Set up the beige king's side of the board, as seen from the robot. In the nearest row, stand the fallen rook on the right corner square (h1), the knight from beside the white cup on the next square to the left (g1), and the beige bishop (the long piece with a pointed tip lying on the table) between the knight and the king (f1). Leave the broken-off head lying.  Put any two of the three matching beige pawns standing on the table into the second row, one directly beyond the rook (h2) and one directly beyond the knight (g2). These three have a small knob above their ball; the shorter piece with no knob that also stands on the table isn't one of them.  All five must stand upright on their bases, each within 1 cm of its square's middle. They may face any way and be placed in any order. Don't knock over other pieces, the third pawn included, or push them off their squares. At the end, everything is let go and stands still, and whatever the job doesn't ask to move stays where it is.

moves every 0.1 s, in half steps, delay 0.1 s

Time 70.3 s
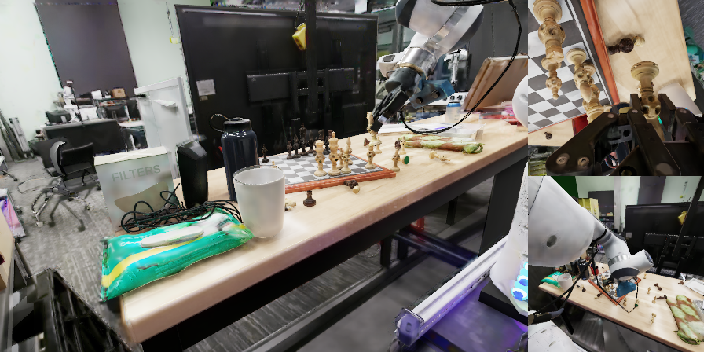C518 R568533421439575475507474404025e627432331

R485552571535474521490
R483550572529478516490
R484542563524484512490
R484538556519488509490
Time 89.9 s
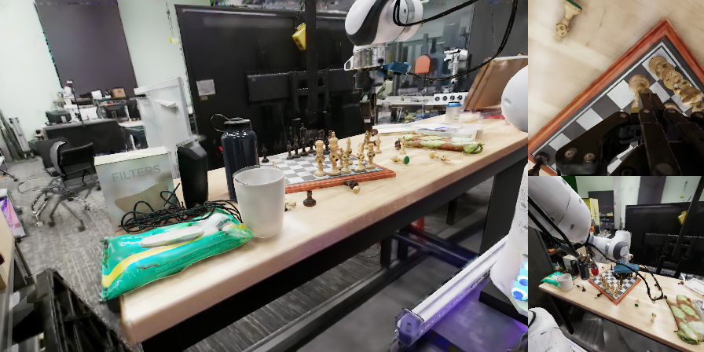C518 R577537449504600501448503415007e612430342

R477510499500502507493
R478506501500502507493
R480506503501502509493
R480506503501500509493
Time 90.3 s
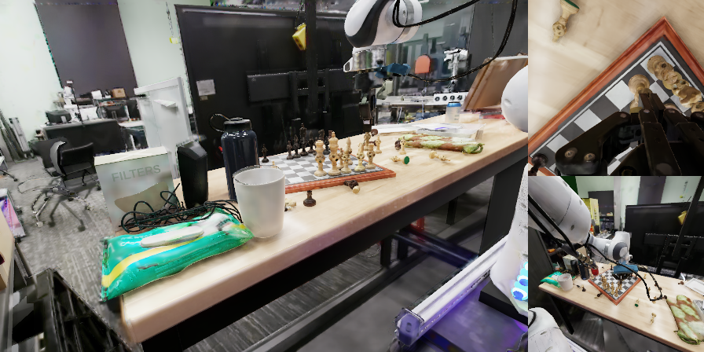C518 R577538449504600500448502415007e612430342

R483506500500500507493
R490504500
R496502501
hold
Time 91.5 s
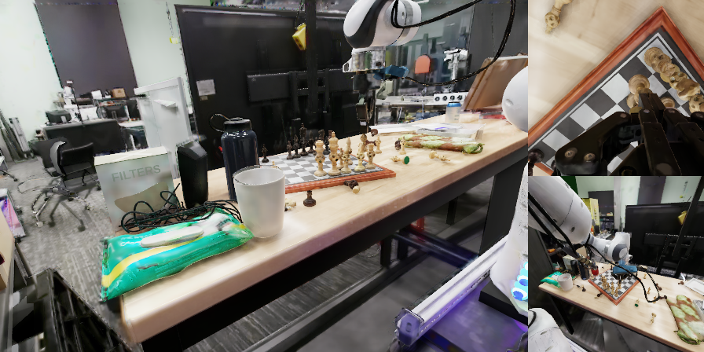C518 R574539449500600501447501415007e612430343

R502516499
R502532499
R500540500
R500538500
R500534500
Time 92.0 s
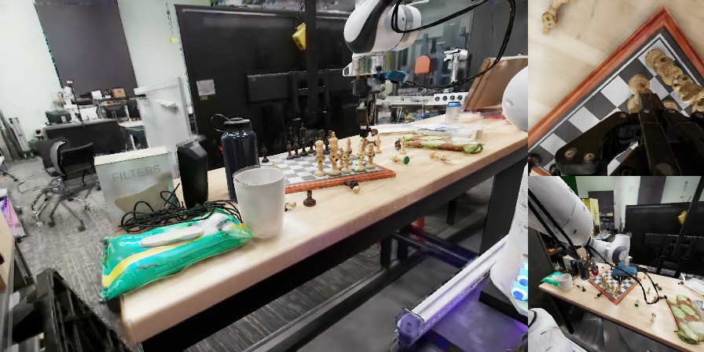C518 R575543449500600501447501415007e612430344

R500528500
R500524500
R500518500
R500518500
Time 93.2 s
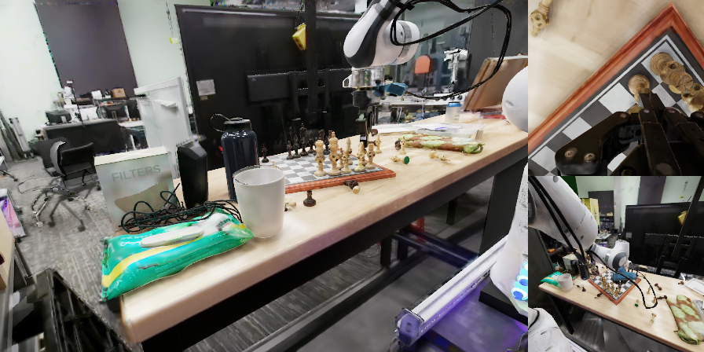C518 R575550449500600501447501415007e611430348

R500502500500500500521
R499502498500500500520
R500502497499500498511
hold
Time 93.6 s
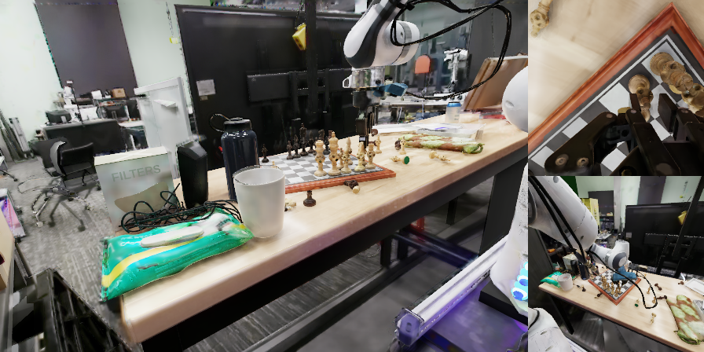C518 R575550449500600501447501415028e611430349

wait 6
R498480504500504500500
R498460507
R503428520497514500500
R510402530496524501500
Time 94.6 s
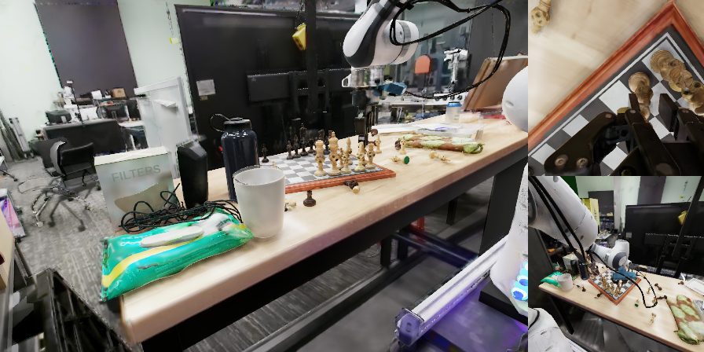C518 R574549450500600501447501415028e611430348

R527402547496530501500
R543416558494532502500
R553434565492532503500
R541460549492524503500
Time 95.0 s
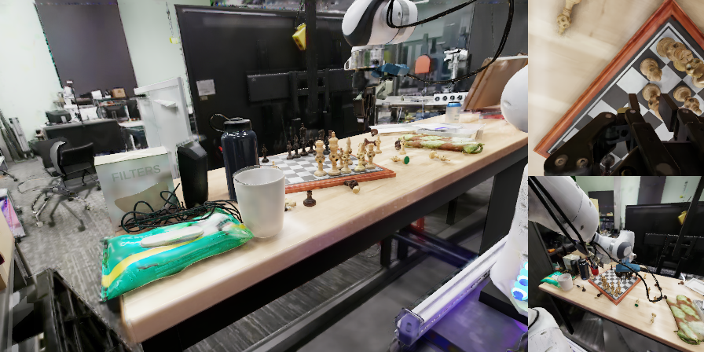C518 R577536456500600500438500422028e611430348

R540478558494524502500
R537490564494524502500
R544494577494526502500
R536496563494520502500
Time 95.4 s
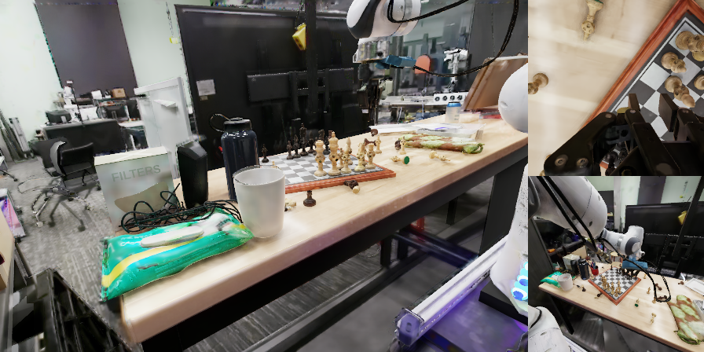C518 R584532465499600500430499429028e611430352

R541500566494520502500
R544502570495520504500
R548502579495522504500
R539502563495518504500
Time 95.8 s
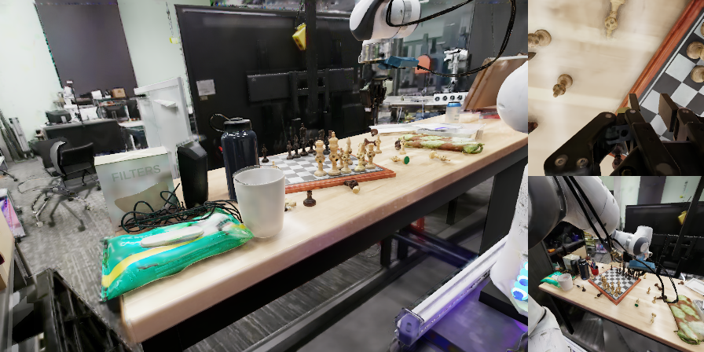C518 R590532474498600501424499435028e611431360

R541508566496516501500
R542514568496516498500
R548518576496518498500
R540516562496514498500
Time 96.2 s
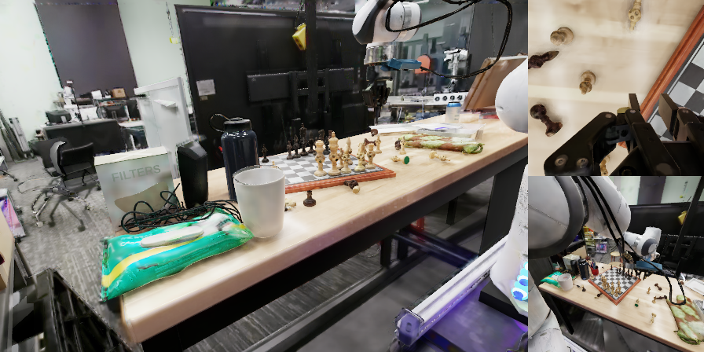C518 R596533483498600501420499440028e611433367

R541526559496512498500
R537530554498510497500
R535532551498508497500
R533530548498508497500
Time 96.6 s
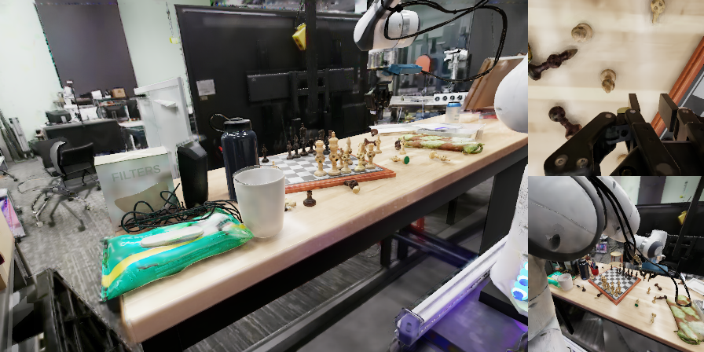C518 R602537491499600500418499443028e610436375

R525522541
R522520536
R520518530
R519516526
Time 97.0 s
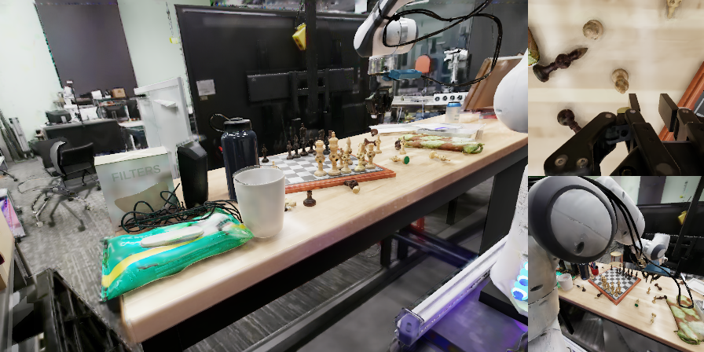C518 R604541495499600499417499445028e610439380

R518516524
R518516524
R518516524
R518516524
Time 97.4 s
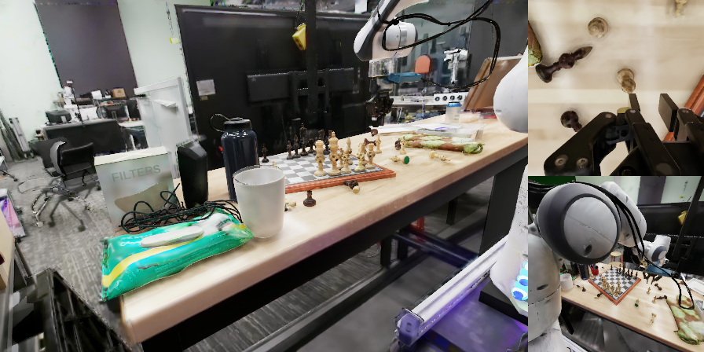C518 R605543497500600499416499446028e610440383

R515512521
R513508518
R511504515
R511500512
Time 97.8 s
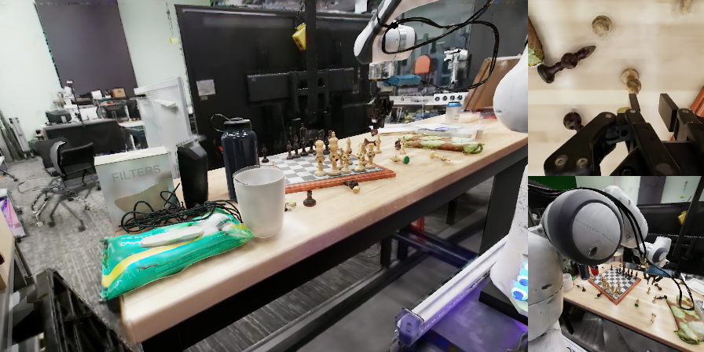C518 R606545498500600499416499446028e610441384

R510500510
R506500505
R502500503
hold
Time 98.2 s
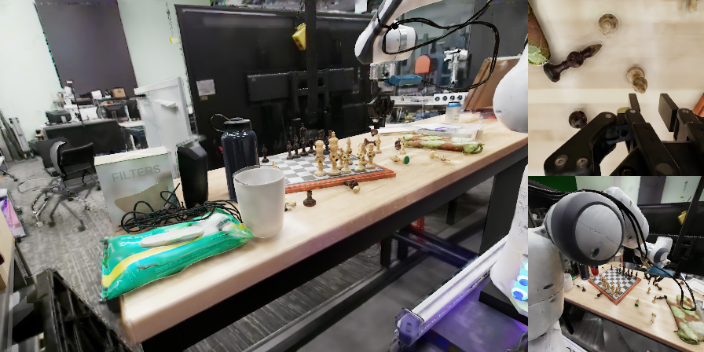C518 R608545499500600499416500446028e610441385

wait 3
R496516498
R496532498
R496546498
R495554496
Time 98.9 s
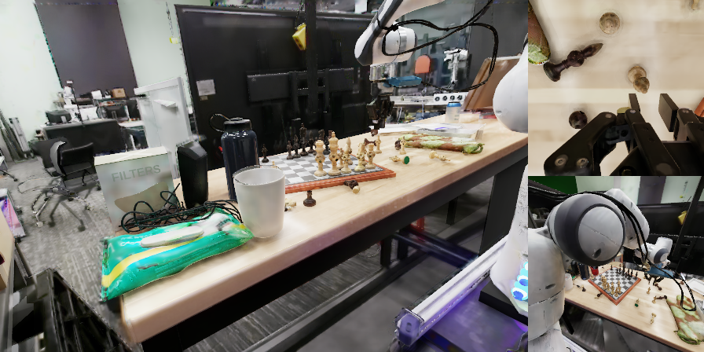C518 R608547500500600500416500446028e610442386

R495550494
R496540491
R495524489
R495514489
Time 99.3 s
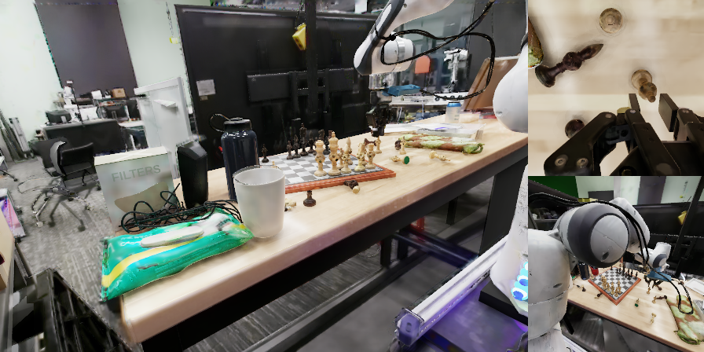C518 R608554501500600499416500446028e610444389

R495506489
R495504489
R493502488
R493502488
R495502489
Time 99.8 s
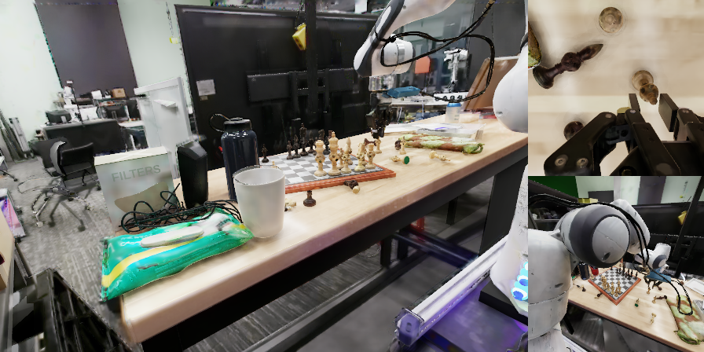C518 R608555501500600499416500446028e610444390

R495500489
R497496492
R500492493
R501492494
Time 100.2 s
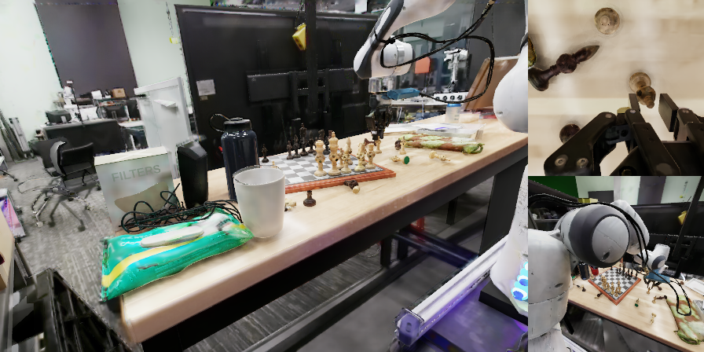C518 R607556500500600499416500446028e610444389

R500494497
hold
R502500499500500500471
R500502500500500500471
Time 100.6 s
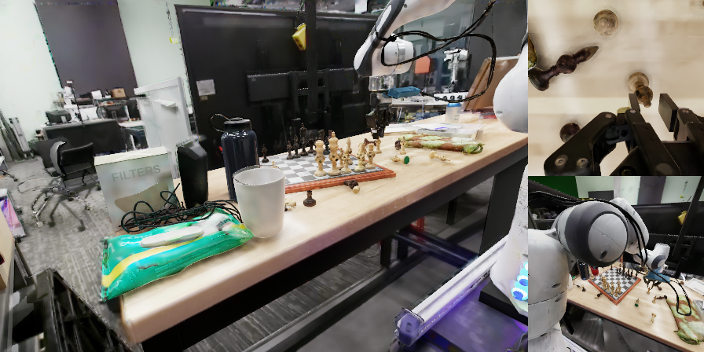C518 R607555499500600500416500446027e610443388

R500502500500500500474
R501502502500500500485
R501500502500500500492
R501500502500500500492
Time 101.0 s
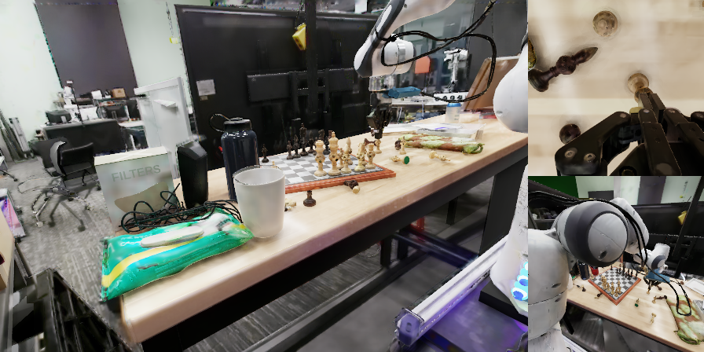C518 R607555499500600500416500446007e610443388

R501500502500500500492
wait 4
R501492502
R501484502
R501468502
R501454502
R500440500
R500430497
R500444497
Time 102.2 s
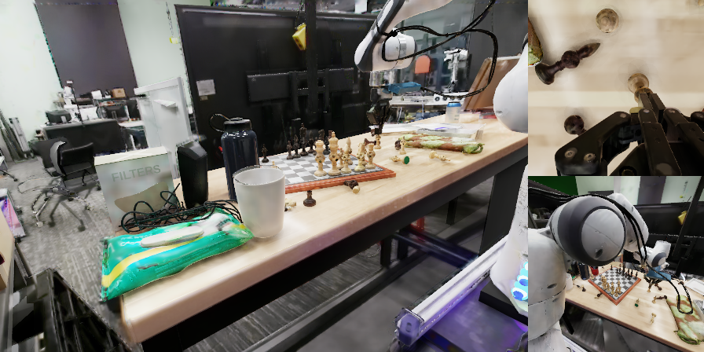C518 R607550500499600501416500446007e610442386

R502464496
R502482496
R502494496
R502498496
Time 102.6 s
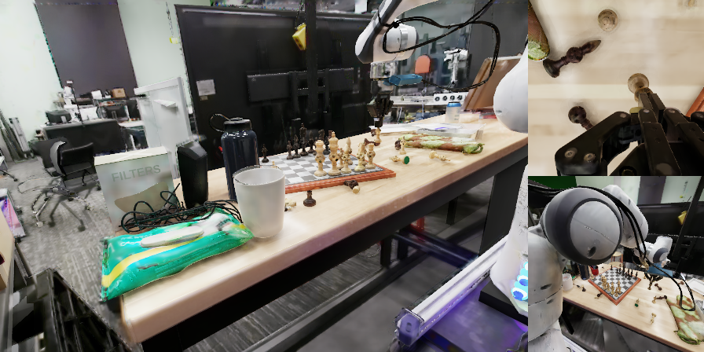C518 R607544500499600502416500446007e610441384

R503498498
hold
R502498503
R501500504
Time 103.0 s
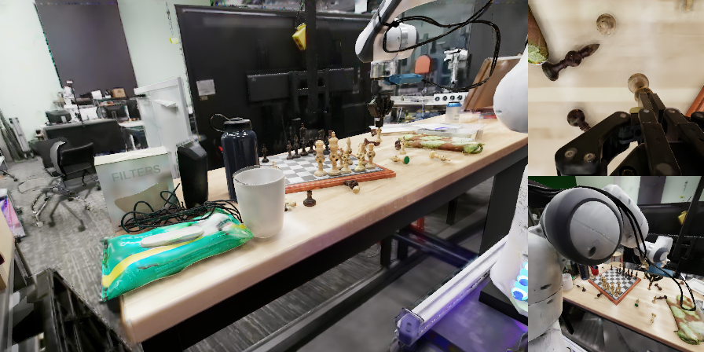C518 R607544499499600500416499446007e610441384

R499502506
R501504504
R501506504
R502504503
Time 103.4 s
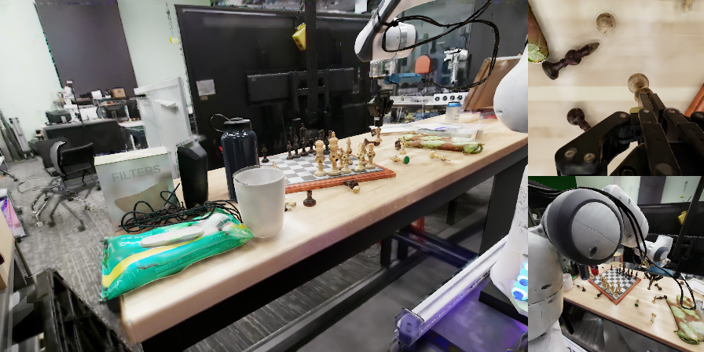C518 R607544499499600499416499446007e610441384

hold
hold
hold
hold
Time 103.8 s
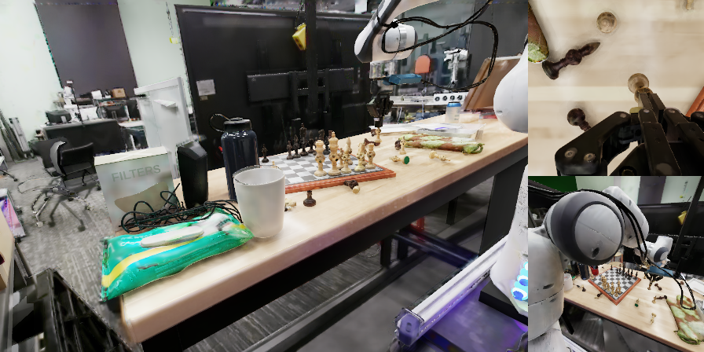C518 R607544500499600499416499446007e610441385

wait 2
R486488481
R471478464
R454464444500498500492
R446452426500496500492
R442446414497496500492
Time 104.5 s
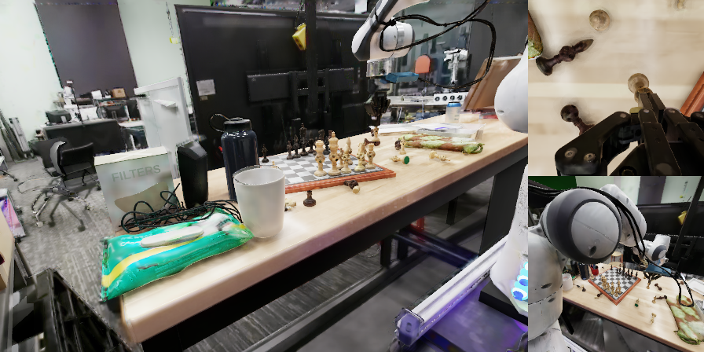C518 R603542498500600499417499444007e609440383

R443446405498494501492
R445448404500494500492
R448452402500494500492
R464466420
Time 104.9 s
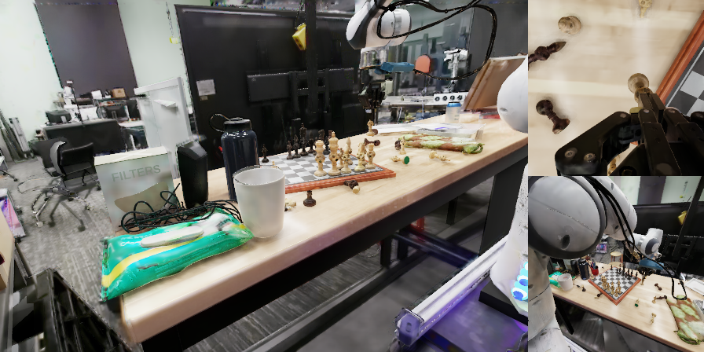C518 R594534488500600498420499441007e609436374

R464466420500496500492
R461466420500496500492
R453462413500494500492
R464470427
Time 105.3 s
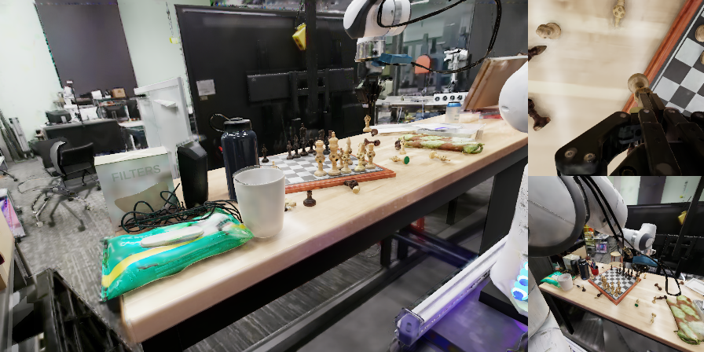C518 R588528480500600497422498438007e609433366

R463470423503496500492
R461470420503496500492
R454468410503494500492
R465474424
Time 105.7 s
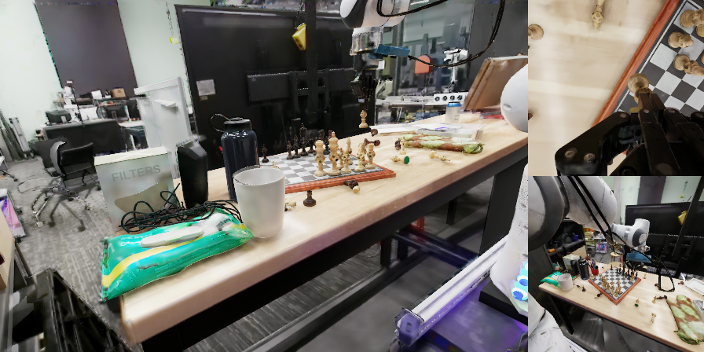C518 R581523471500600497424498435007e610431359

R461480420503496500492
R459486416503494500492
R452488407503492500492
R461492422
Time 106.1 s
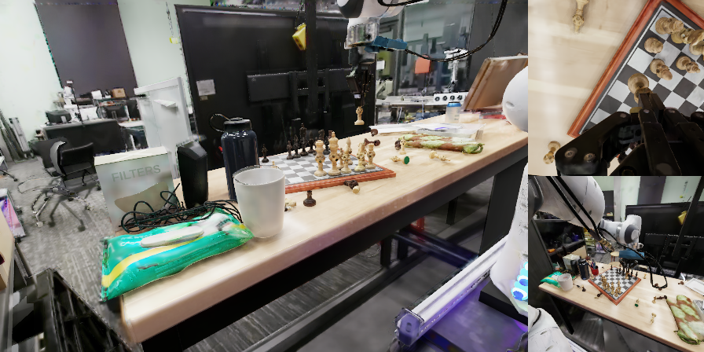C518 R575520463500600498427498432007e611430351

R466508426
R470522432502498503492
R472532438502498503492
R471534444
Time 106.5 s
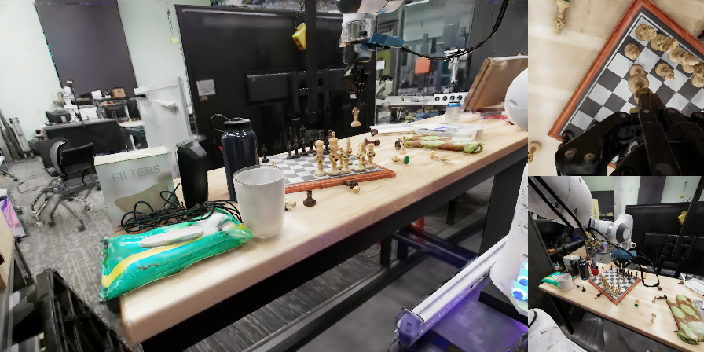C518 R569520454501600498430499429007e612430345

R477526458505500504492
R482524469505500506492
R487524475505502506492
R487526479505502506492
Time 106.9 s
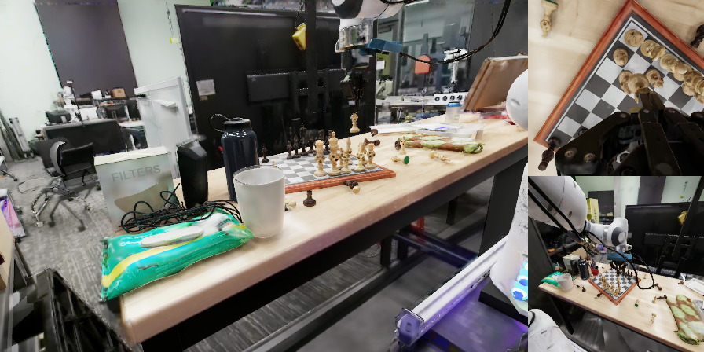C518 R567523449502600498431499427007e612430343

R487526479505502506492
R486524481505502506492
R486524481505504506492
R486524481505504506492
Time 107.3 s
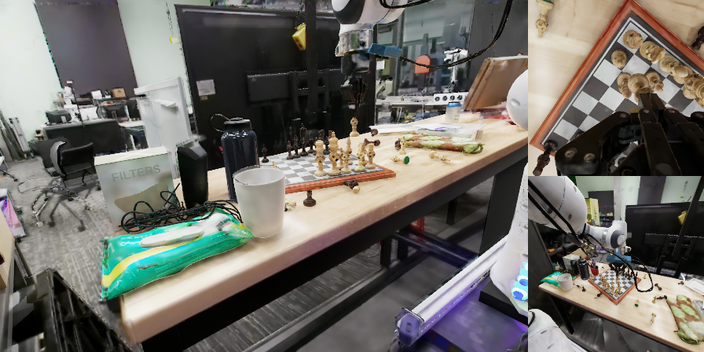C518 R566526448502600498432500427007e612430343

R487518482505504506492
R488512484505504506492
R489508485505504506492
R491506487504504505492
